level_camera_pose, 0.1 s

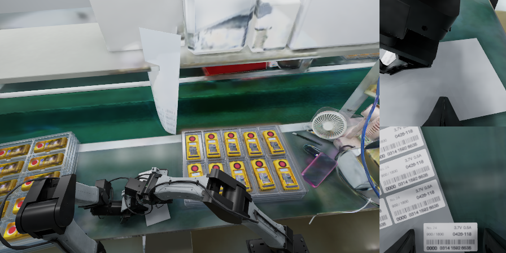R -146 831 338, 0 91 41, 100 1 -1, 58. L -212 833 276, 89 45 11, 13 -3 -99, 0. Camera 847, -3 76 65, 100 3 0
R464708335500591541600501499058 L447708319589545511513497401000

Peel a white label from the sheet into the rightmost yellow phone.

R464709335500591541600500499052 L445712319585552510512499401000
